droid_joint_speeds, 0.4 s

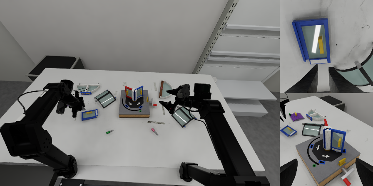R joints 2 76 74 -40 -51 -31, 326 -177 253, 50 77 -39, 84 -55 -1, 87. L joints 9 92 79 -65 14 -90, 331 318 99, 20 -22 -95, 97 20 16, 16. Camera -59 -33 739, 64 -1 -77, 2 -100 3

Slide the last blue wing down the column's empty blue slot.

[0.00, 0.00, 0.00, 0.00, 0.00, 0.00, 0.00, -0.01, 0.00, -0.13, 0.14, 0.00, -0.11, 0.83]
